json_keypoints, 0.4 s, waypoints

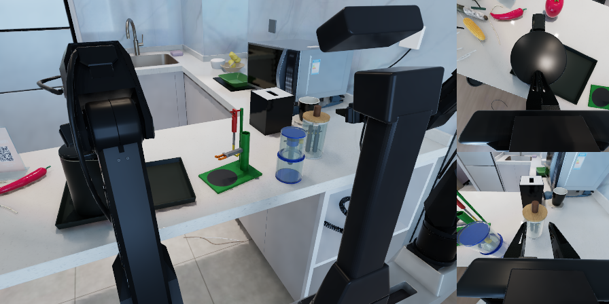R 351 -315 208, 97 0 -26, 0 -100 0, 41. L 416 393 205, 61 23 -76, 35 -94 0, 0. Camera -278 333 533, 80 -34 -49, -39 -92 0
{"right": {"points": [235.4, -314.6, 239.4, 351.4, -284.6, 208.4, 351.3, -345.2, 208.4]}, "left": {"points": [342.1, 364.7, 296.0, 419.0, 383.3, 205.2, 412.0, 402.0, 205.3]}}

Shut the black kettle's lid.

{"right": {"points": [235.6, -314.8, 239.2, 351.6, -284.1, 208.4, 351.5, -345.8, 208.5]}, "left": {"points": [339.5, 361.0, 301.4, 418.1, 378.9, 211.9, 411.1, 398.2, 211.9]}}
